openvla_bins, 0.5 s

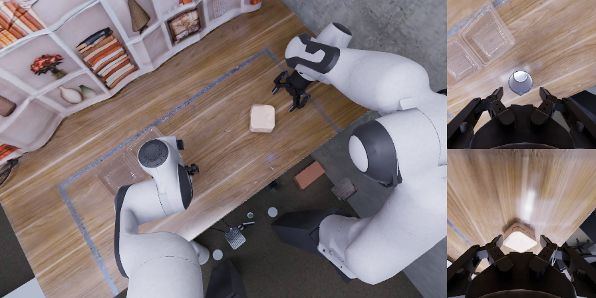R 228 -185 1033, -37 51 78, 61 76 -21, 85. L -153 91 911, 1 25 97, 99 -14 3, 85. Camera 1042, 0 -25 -97

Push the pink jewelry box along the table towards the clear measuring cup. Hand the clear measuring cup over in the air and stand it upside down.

128 128 128 129 129 128 255 128 128 128 128 128 128 255
